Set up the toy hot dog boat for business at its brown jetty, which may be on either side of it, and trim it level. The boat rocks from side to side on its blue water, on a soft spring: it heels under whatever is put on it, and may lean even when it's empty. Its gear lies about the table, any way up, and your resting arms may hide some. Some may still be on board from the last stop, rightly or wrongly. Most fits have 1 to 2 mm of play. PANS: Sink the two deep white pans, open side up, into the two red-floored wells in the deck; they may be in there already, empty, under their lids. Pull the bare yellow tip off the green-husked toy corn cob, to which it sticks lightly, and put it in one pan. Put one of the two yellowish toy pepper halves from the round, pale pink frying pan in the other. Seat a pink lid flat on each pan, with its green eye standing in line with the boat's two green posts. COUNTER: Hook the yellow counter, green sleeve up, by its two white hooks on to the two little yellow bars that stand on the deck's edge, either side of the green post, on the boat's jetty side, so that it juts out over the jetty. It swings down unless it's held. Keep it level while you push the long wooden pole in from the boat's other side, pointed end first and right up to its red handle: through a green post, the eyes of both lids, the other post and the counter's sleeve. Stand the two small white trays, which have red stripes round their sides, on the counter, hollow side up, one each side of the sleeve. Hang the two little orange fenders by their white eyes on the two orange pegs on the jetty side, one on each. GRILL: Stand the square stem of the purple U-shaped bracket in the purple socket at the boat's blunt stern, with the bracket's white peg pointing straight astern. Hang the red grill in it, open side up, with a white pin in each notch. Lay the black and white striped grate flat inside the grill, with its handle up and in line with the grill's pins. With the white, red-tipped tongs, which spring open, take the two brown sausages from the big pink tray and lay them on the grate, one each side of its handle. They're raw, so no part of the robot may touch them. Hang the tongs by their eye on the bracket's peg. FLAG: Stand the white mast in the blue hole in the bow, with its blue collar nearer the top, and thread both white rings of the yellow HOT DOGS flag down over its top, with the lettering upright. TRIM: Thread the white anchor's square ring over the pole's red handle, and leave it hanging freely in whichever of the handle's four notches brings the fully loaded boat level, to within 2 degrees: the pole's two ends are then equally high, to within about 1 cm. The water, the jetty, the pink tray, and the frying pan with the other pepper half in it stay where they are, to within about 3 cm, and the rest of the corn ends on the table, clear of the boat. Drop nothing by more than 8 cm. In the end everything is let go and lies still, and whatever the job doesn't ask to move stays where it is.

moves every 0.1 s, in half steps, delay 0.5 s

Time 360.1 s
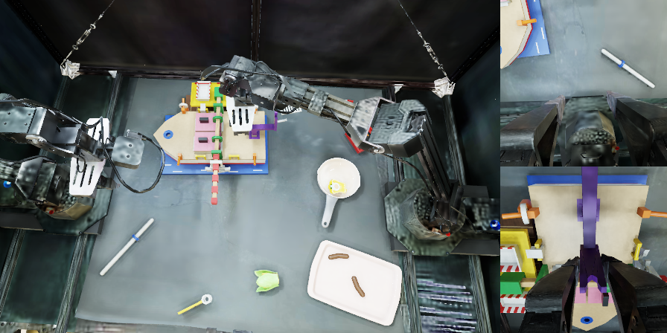C570 R494693352504600501503501400021 L429670309516599499494500400044

hold
R500506500
R500510500
R500510500
R500510500
R500508500
R500508500
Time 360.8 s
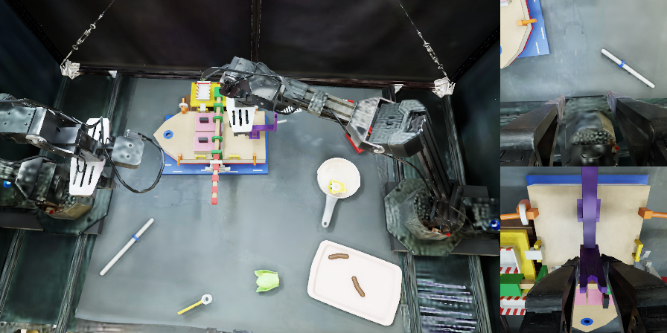C570 R494694352504600501503501400021 L429670309516599499494500400044

R500508500
R500508500
R500510500
R500512500
R498514500
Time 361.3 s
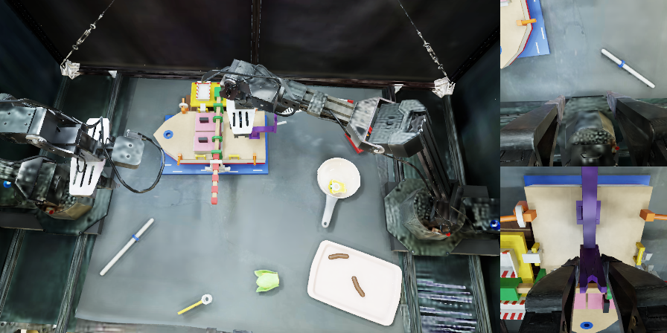C570 R494696352504600501503501400021 L429670309516599499494500400044

R500516502
R500516500
R500516500
R500518502
R498518500
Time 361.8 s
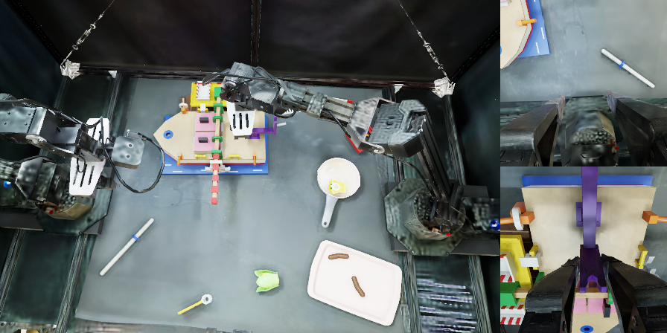C570 R494698352504600501503501400021 L429670309516599499494500400044

R498520500
R498516502
R500514502
R498514502
R500500500
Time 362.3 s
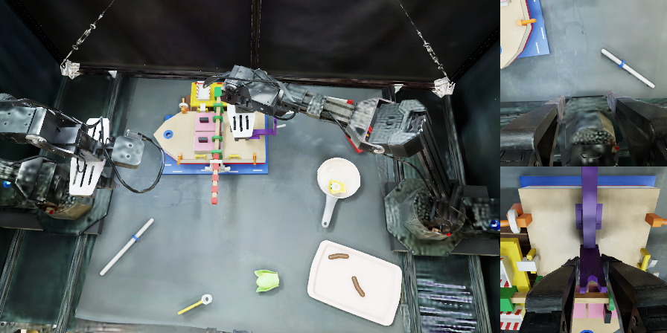C570 R494701352504600501503501400021 L429670309516599499494500400044

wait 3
R500504502
R500506502
R498510502
R498512502
R498514502
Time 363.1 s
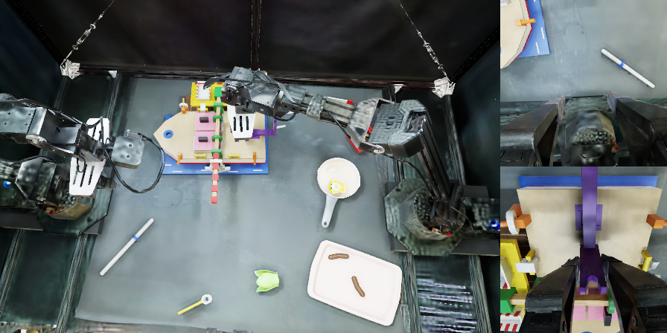C570 R494701352504600501502501400021 L429670309516599499494500400044

R498516504
R498516504
R498516504
R498514502
R498516502
R498514502
R498514502
R498512502
R498512502
R498516502
R496522502
R496522500
R498522500
R498522500
R498522500
R498522500
R498522500
R498522500
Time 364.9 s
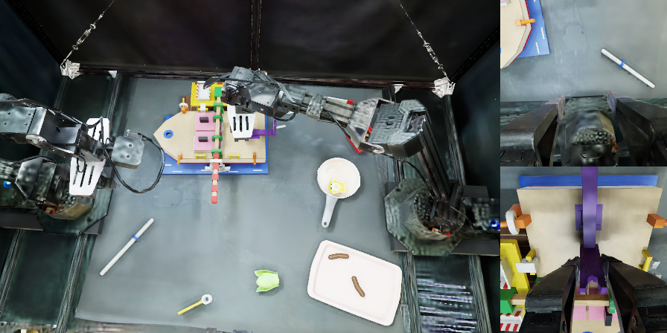C570 R494701352504600501502501400021 L429670309516599499494500400044

R498522500
R498522500
R498528500
R498532500
R498532498
R500500500500500500490
R500500500
R500504498
R500504500
R500504500500500500515
R500504500500500500515
R500504498500500500510
R502504500
R504504498
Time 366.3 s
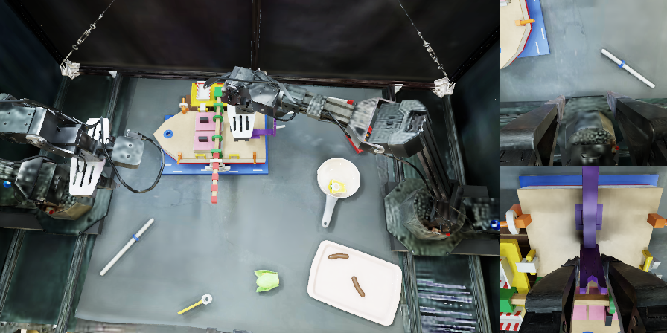C570 R494701353504600502502502400021 L429670309516599499494500400044

R504504498
hold
R500482496
R500462498
R498432498
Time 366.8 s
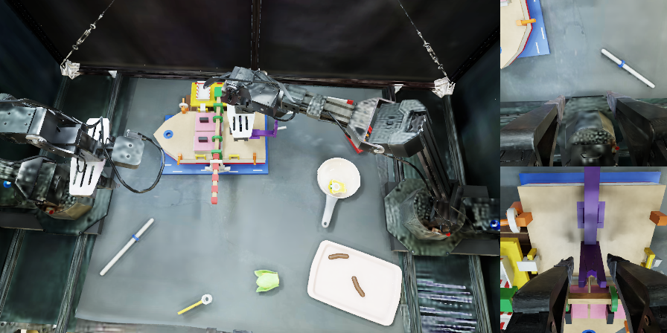C570 R493702353503600502502502400034 L429670309516599499494500400044

R494410498
R494430500
R494462498
R494482498
R494486498
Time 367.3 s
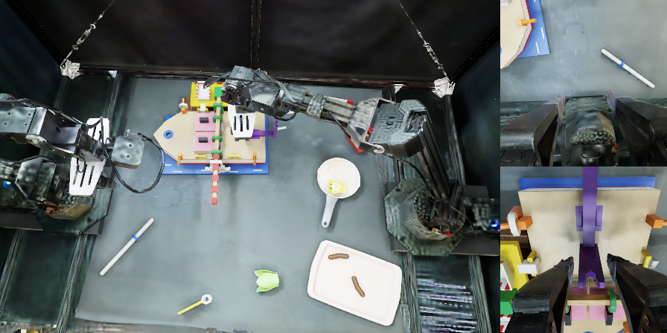C570 R494700352505600501502501400035 L429670309516599499494500400044

R494488498
R494488498
R496490500
R496492500
R498494500
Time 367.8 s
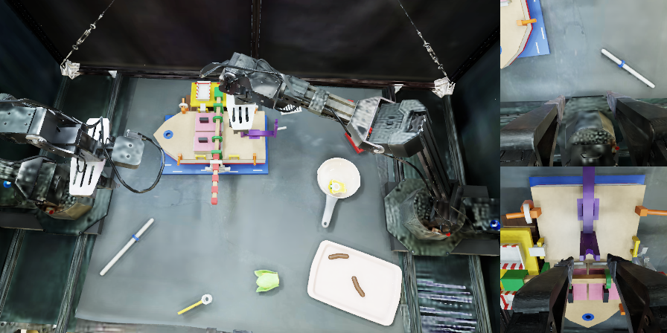C570 R494691352505600501501501400035 L429670309516599499494500400044

hold
hold
hold
hold
R512494505500500498500
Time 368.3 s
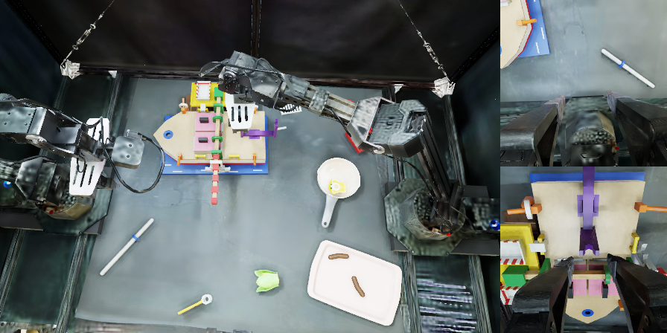C570 R493690352503600502501502400035 L429670309516599499494500400044

R523486513500498496500
R535470518502496496500
R545456522504496496500
R574444535506494494500
R600440541506492492500
R604466539506492490500
R600494533506494490500
R593518526504492490500
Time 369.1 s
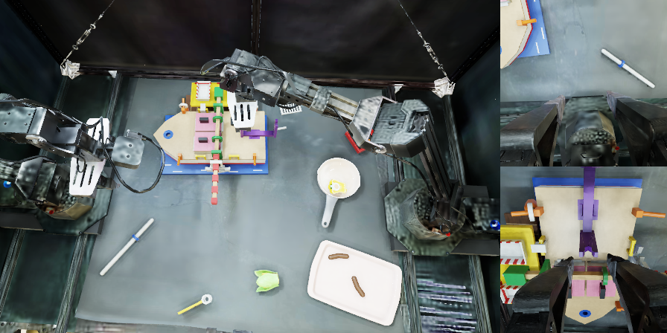C570 R496687353505600502504502400035 L429670309516599499494500400044

R563516517502494494500
R561522513502494494500
R573532511502494492500
R583538510502492492500
R565530511502496494500
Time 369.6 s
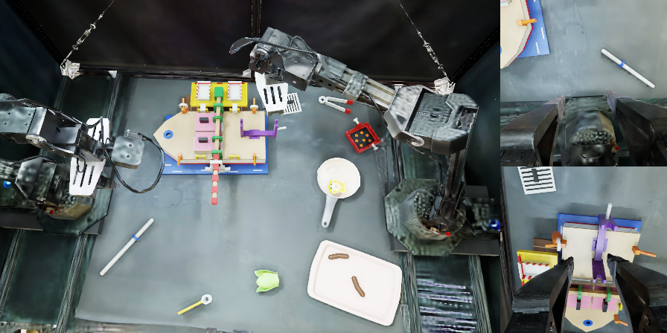C570 R514679358510599506512505401035 L429670309516599499494500400044

R564532505502496492500
R572538499502492492500
R584542498500490490500
R564532503500494492500
R566534499500496492495
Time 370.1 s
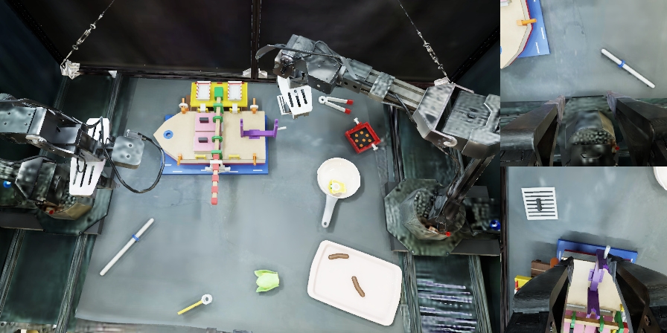C570 R527683360513599508519506402035 L429670309516599499494500400044

R572540491500492492495
R584546488500492492500
R564536493498494492500
R564536489498494492500
R571542485498492490500
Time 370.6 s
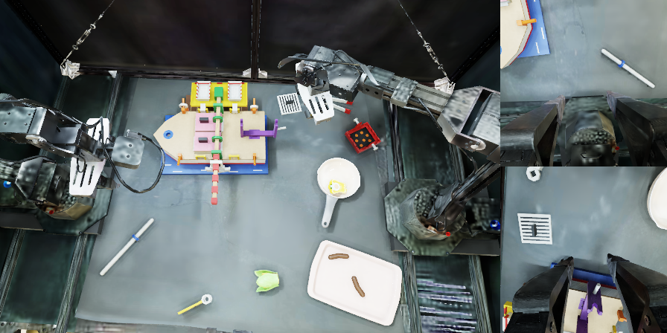C570 R540688359516598510525506403034 L429670309516599499494500400044

R579548480498492490500
R563540487498494492500
R561540483498494492500
R569546475496492492500
R573548471496490490500
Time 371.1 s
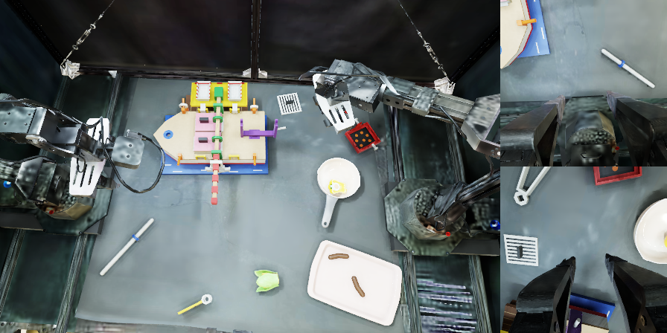C570 R552694355518598511531505405030 L429670309516599499494500400044

R551536482496494492500
R545532484496496492494
R547532484496496492494
R547532482496496492500
R543532484496496492500
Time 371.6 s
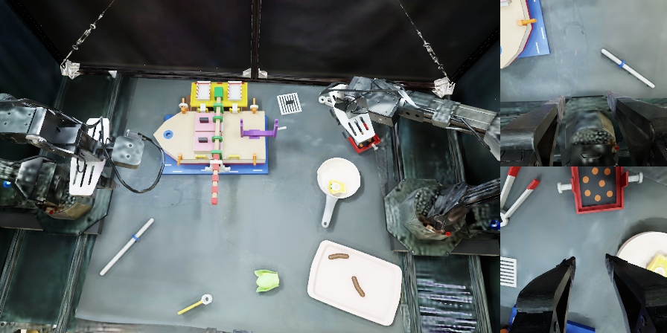C570 R565700351520597512538504408030 L429670309516599499494500400044

R537528486496496492500
R534526488496498494500
R530524491496498494500
R530522491496498492500
R528522489496500492500
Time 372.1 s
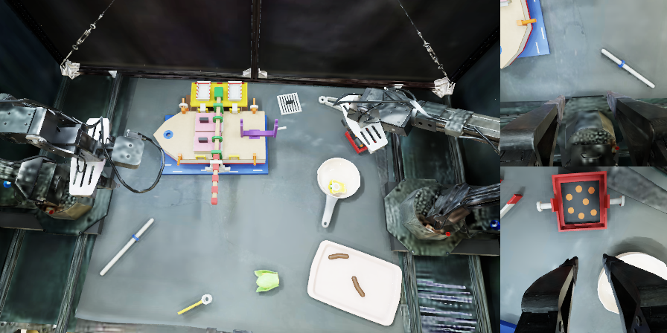C570 R572704347521597512542502409025 L429670309516599499494500400044

R528522491496500494500
R528522491496500494500
R524520493496500494500
R520518495496500494500
R518518495496500492500
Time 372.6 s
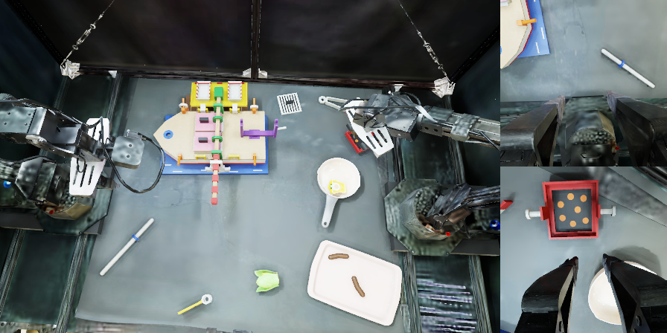C570 R575706345521597512544502410025 L429670309516599499494500400044

R516518495496500492500
R516518493496500492500
R516518495496500494500
R512514495496500494500
R510510498
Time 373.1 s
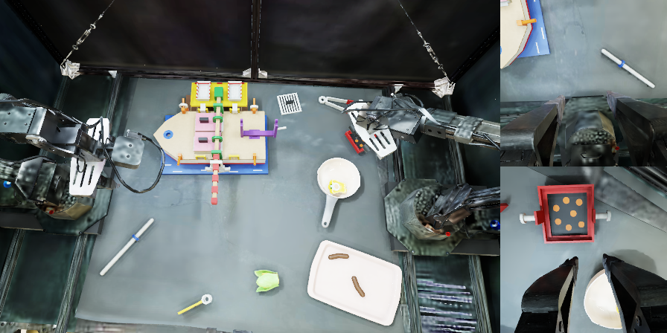C570 R577707345521597513545502411025 L429670309516599499494500400044

R506506498
R502504500
R500502500
hold
hold
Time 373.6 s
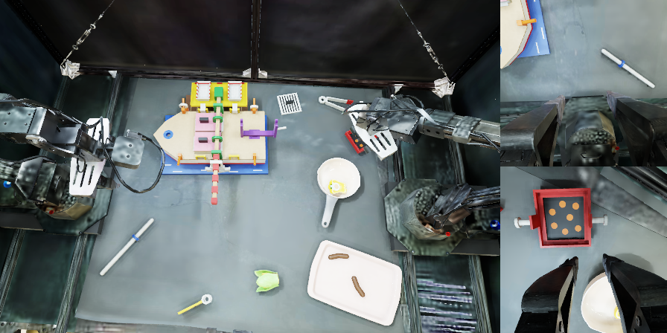C570 R578708344523597511545500411025 L429670309516599499494500400044

hold
R504514500
R508530500500502500500
R508538504
R508536504
R506528504
R506522502
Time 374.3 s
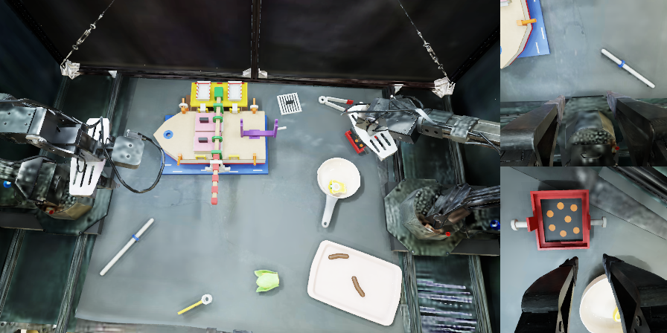C570 R579709344524596511545499411025 L429670309516599499494500400044

R504520502
R504518502
R502514502
R504514502
R504512502
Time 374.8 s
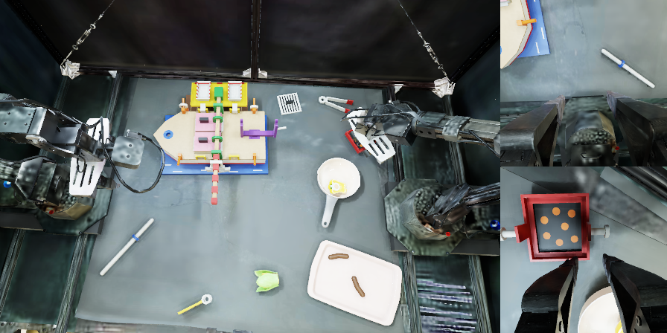C570 R581716344524596511545499411025 L429670309516599499494500400044

R504510502
R502510504
R502508502
R500504500
hold
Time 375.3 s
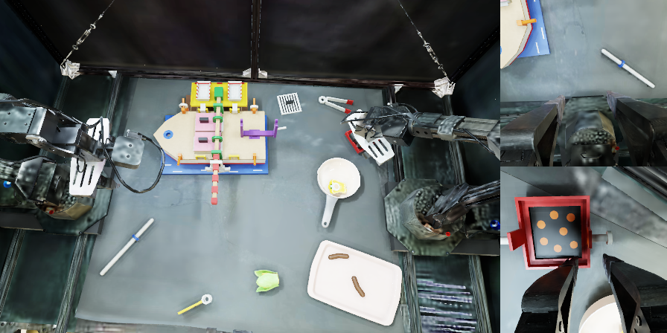C570 R582720345524596511545498411025 L429670309516599499494500400044

hold
hold
R500500500500502502474
R500500500500500502474
R500500500500500500488
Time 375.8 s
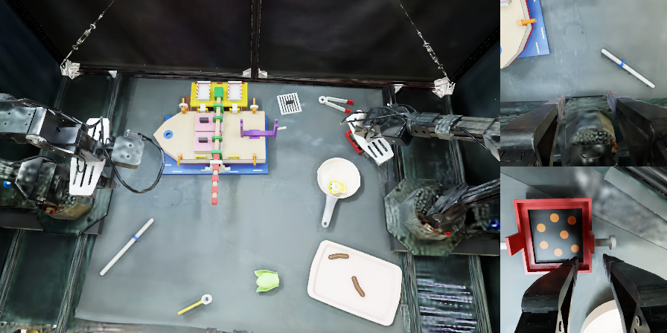C570 R582721345524596511545499411025 L429670309516599499494500400044

hold
hold
hold
hold
hold
hold
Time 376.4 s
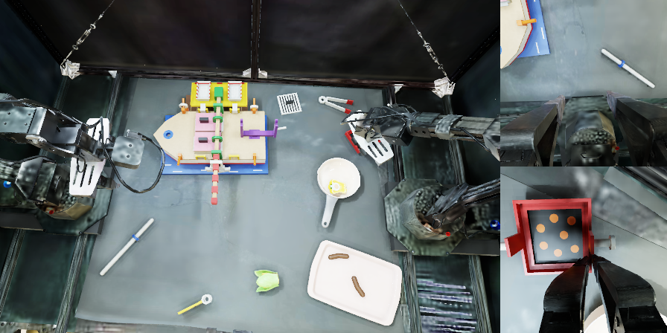C570 R582721345524596511545499411003 L429670309516599499494500400044

hold
R494466504502500502498
R488430509502498504498
R453412524502484504498
R423414534502470504498
R402418537502460502498
R392420537502456502498
R389418531502456502498
R389416527502456502498
R389414517502456502498
R390412511502456502498
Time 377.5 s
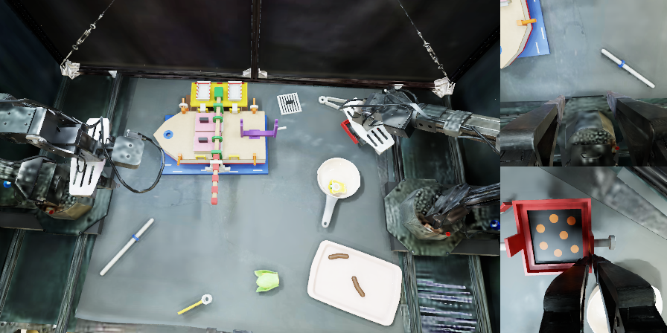C570 R575708349522597513554499416003 L429670309516599499494500400044

R390410501502454504498
R394408495502454504498
R399408487502454504498
R403408480502454504498
R407428474502456504498
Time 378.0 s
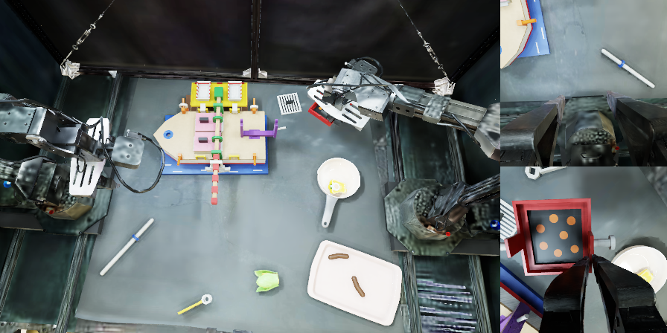C570 R553692355518597519578498438003 L429670309516599499494500400044

R411448470502456506498
R437468477502470506498
R441492479504472506498
R437512477504470506498
R437516477504470506498
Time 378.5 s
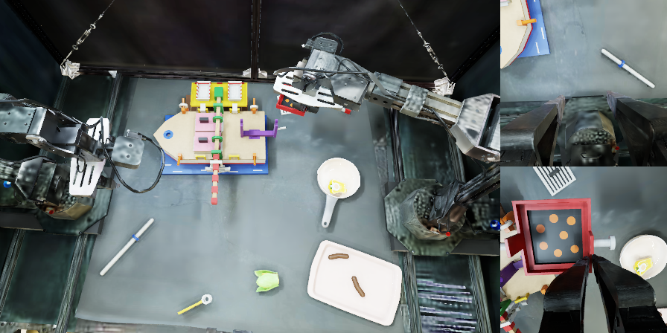C570 R532675353511597523595497468003 L429670309516599499494500400044

R455528482504480504498
R471536489504488504498
R482540495502492504498
R490530496502494502498
R492522494502494502498
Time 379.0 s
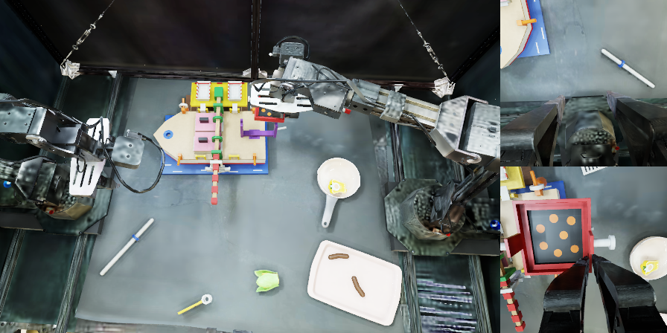C570 R519675347505597524600497492003 L429670309516599499494500400044

R492520494
R494518496
R492510496
R494506500
R496504500502500504497
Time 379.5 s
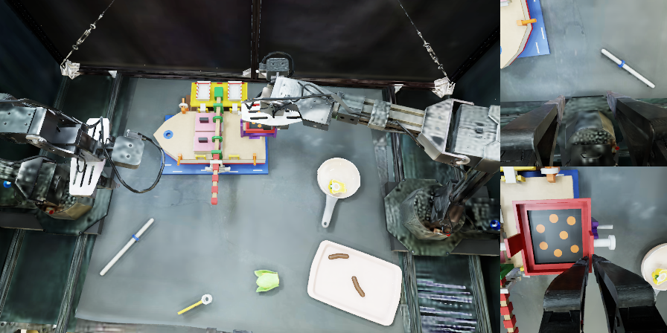C570 R515685346503597525600497499003 L429670309516599499494500400044

R496504502
R496504504
R496502506
R498500506502502502497
R498496506
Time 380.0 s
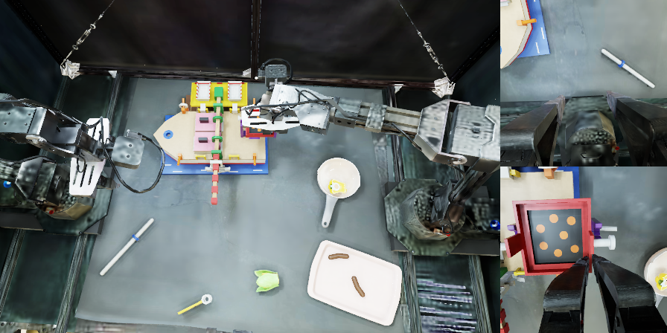C570 R515689346503597525600497500003 L429670309516599499494500400044

R498494506
R498490506
R498490504
R498490506
R498490504
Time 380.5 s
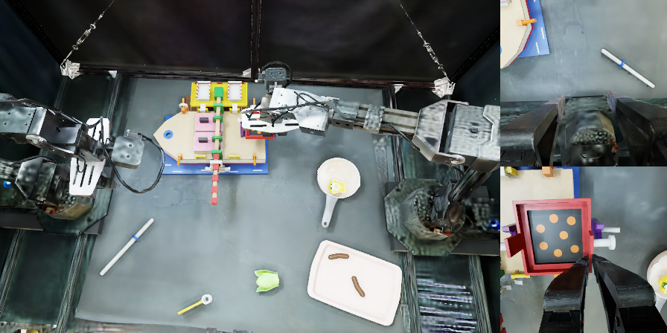C570 R514692345502597524600497500003 L429670309516599499494500400044

R498490504
R498490504
R498492502
R496492502
R498492500
R498492500
R498492500
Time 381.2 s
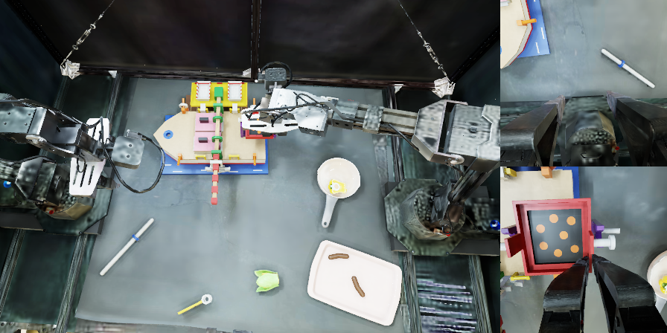C570 R514692346503597525600497500003 L429670309516599499494500400044

R500494500
R498496500
hold
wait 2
R500504502
R500508502502500502497
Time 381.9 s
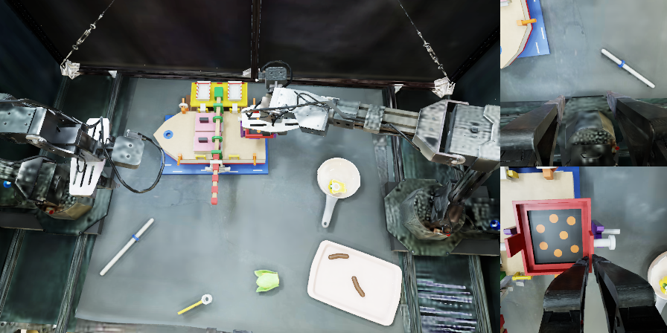C570 R514692346502597525600498500003 L429670309516599499494500400044

R500512504
R502516502
R504518500
R506516498
R506512498
R506510498
R506512498
R504510498
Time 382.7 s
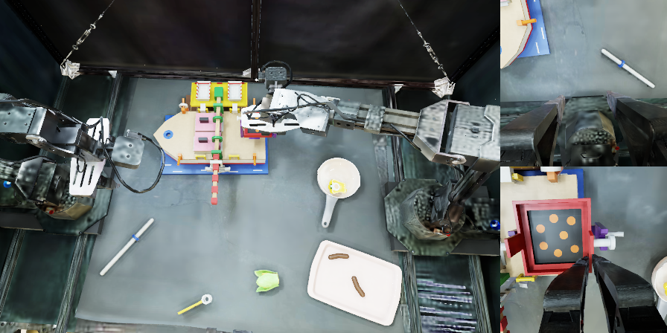C570 R513692347500596527600500500003 L429670309516599499494500400044

R504508500
R504508500
R502504500
R502504500
hold
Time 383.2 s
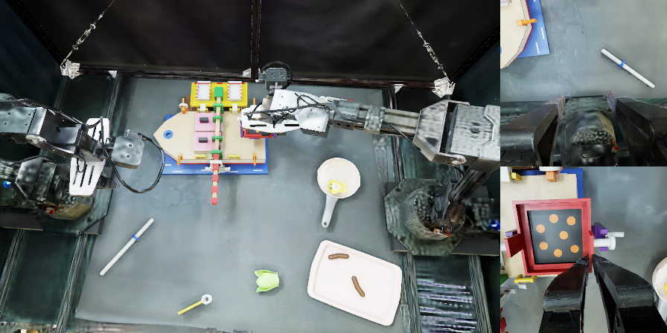C570 R514693347500596527600500499003 L429670309516599499494500400044

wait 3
R500504500
R500506500
R502510500
R500512500
R500512500
R500514500
R500514500
R500514500
